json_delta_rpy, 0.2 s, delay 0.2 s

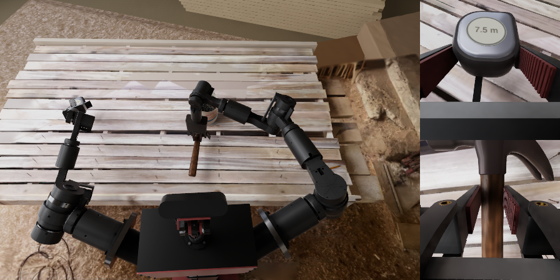R 490 -1 204, 13 2 -99, -19 -98 -4, 27. L 702 638 247, 68 32 -66, 42 -91 -1, 72. Camera -197 -33 1360, 50 -2 -86, -5 -100 0

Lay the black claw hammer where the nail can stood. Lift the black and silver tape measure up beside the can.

{"right": {"position": {"x": 2.0, "y": -1.5, "z": -6.4}, "rotation": {"roll": -0.8, "pitch": 0.5, "yaw": 1.2}, "grip": 0.00}, "left": {"grip": 0.36}}
